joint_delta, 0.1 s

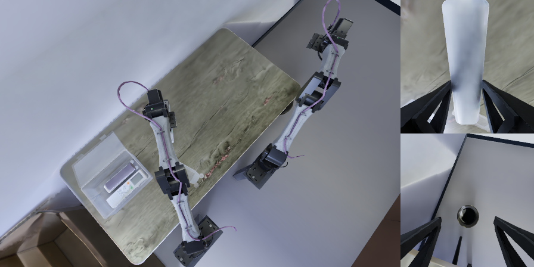R joints -74 148 139 -40 0 0, 178 -858 123, 18 -63 -76, -96 -27 0, 88. L joints -30 150 145 -77 1 7, 459 -37 77, 11 -8 -99, -60 -80 0, 51. Camera 137 68 990, 18 -19 -96, -72 -69 0

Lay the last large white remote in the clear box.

R500500500500500500499 L500500503496499500486
